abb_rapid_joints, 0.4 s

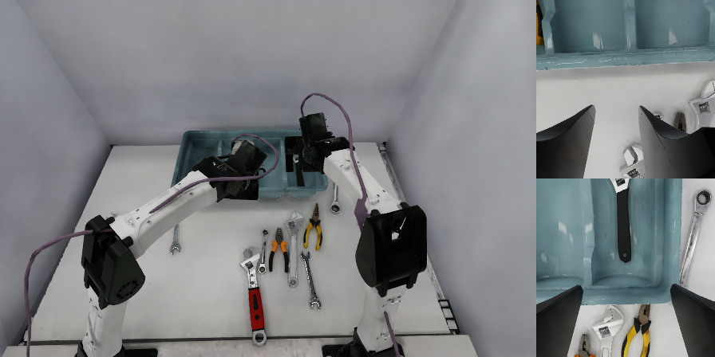R joints 14 113 101 -37 10 11, 497 -201 164, 68 -1 -73, 0 -100 0, 92. L joints -44 122 115 -51 -26 -32, 411 0 151, 65 -1 -76, -5 -100 -2, 47. Camera -52 -66 799, 62 -2 -79, -2 -100 0
T_ROB_R: MoveAbsJ [14.4,112.5,101.1,-37.1,9.9,10.6], vmax, fine, tool0;
T_ROB_R: g_MoveTo 92.2;
T_ROB_L: MoveAbsJ [-43.7,122.3,114.8,-50.7,-25.8,-32.2], vmax, fine, tool0;
T_ROB_L: g_MoveTo 47.0;

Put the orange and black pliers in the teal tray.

T_ROB_R: g_MoveTo 92.6;
T_ROB_L: MoveAbsJ [-51.7,121.3,114.5,-53.8,-30.9,-40.4], vmax, fine, tool0;
T_ROB_L: g_MoveTo 46.8;
